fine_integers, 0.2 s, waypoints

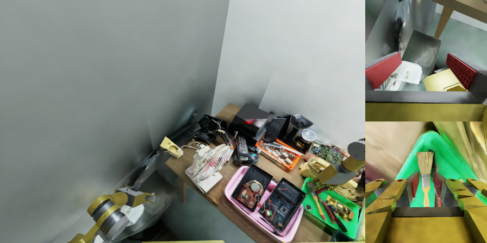R 374 -625 27, -5 10 -99, -4 -99 -10, 29. L 383 178 28, 45 -17 -88, -34 -94 1, 83. Base. Camera 62 0 857, 68 -1 -73, -2 -100 0
37384,-62461,2723,-30404,598,809,2913,38301,17753,2815,29143,-5078,7363,8300,0,0,0

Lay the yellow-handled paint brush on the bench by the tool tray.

37384,-62462,2723,-30402,581,780,3034,38317,17740,2830,29141,-5074,7364,8300,0,0,-4
